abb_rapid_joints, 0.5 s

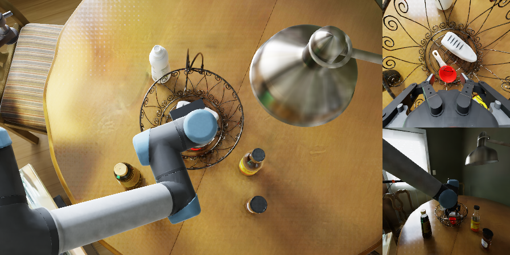R joints -226 -69 110 -131 -83 -93, 497 -283 83, 8 8 -99, 73 -69 0, 70. Camera 255 -371 1282, 22 9 -97, 39 -92 0
MoveAbsJ [-226.2,-68.8,110.0,-131.2,-83.3,-92.9], vmax, fine, tool0;
g_MoveTo 69.8;

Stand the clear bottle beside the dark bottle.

MoveAbsJ [-232.9,-75.2,102.6,-116.8,-80.6,-95.7], vmax, fine, tool0;
g_MoveTo 69.5;
